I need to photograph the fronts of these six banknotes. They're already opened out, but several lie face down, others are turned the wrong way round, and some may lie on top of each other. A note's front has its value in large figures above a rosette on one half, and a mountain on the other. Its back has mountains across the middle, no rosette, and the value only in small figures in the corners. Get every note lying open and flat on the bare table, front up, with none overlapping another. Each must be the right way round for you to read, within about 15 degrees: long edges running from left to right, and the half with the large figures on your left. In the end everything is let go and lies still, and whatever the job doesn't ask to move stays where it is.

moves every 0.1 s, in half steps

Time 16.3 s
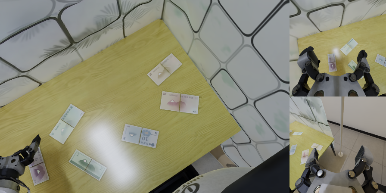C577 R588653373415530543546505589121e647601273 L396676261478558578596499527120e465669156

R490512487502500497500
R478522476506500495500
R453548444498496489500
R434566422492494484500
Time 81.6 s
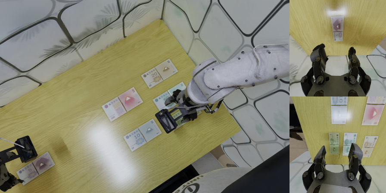C577 R528703284473595481447501585076e616612301 L396696242501600501553500415068e412586174

R603456569491506516500
R587460561496506512500 Le504482511
R573464553497504508500 Le506478515
R546474535 L497498498
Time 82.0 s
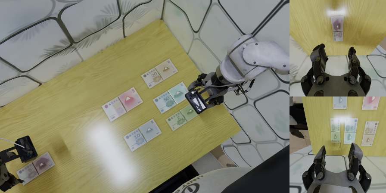C577 R544696294467592477447502585076e636610288 L396696242501600501553500415068e412584175

R528482529
R511490511
R502494507 Le504484511
R499498504 Le504486511
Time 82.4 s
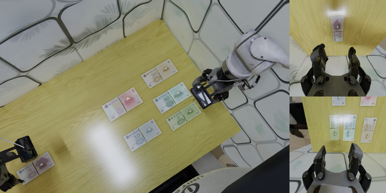C577 R547694296466591478448502585076e639610285 L396696242502600501553500415068e413583176

R500498503
hold
hold
hold
hold
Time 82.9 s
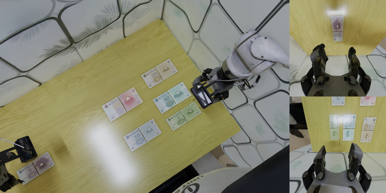C577 R547694297466591478448501585076e639610285 L396696242501600501553500415068e413582176

hold
hold
hold
hold
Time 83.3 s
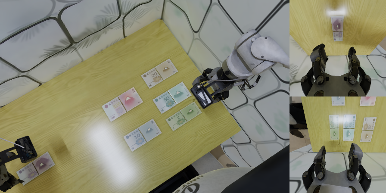C577 R547694297466591478448501585076e639610285 L396696242501600501553500415068e413582177

hold
hold
hold
hold
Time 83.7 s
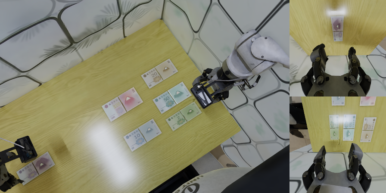C577 R547694297466591478448501585076e639610285 L396696242501600501553500415068e413582177

hold
hold
hold
hold
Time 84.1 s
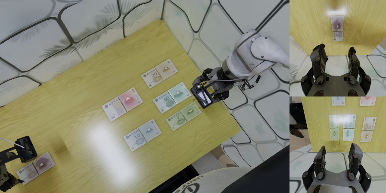C577 R547694297466591478448501585076e639610285 L396696242501600501553500415068e413582177

done
